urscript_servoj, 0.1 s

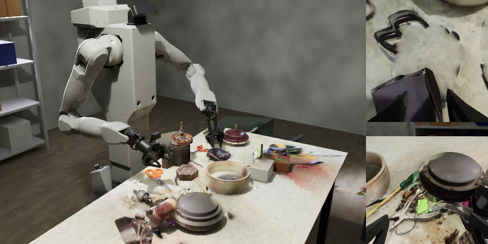R joints 31 -4 -3 125 -3 -25 1, 442 -247 166, 93 1 -37, 2 -100 2, 89. L joints 13 60 -50 -114 63 42 -16, 460 200 82, 43 -30 -85, -55 -84 2, 43. Camera 1360 -1450 908, -53 78 -34, 83 56 0
servoj([0.5497, -0.0692, -0.0531, 2.1782, -0.0595, -0.4396, 0.0218]) # right
rq_move(3) # right
servoj([0.2300, 1.0441, -0.8688, -1.9869, 1.1002, 0.7256, -0.2844]) # left
rq_move(133) # left

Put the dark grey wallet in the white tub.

rq_move(5) # right
rq_move(142) # left
